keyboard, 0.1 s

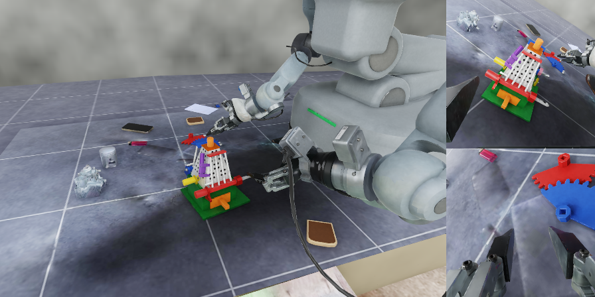R -45 490 1028, -71 64 29, 59 32 74, 38. L 83 311 536, -63 27 73, 61 -41 68, 101. Camera 584, 0 48 88, 100 0 0

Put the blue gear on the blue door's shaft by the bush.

R> a3 f7 w8 i4 e3 l2
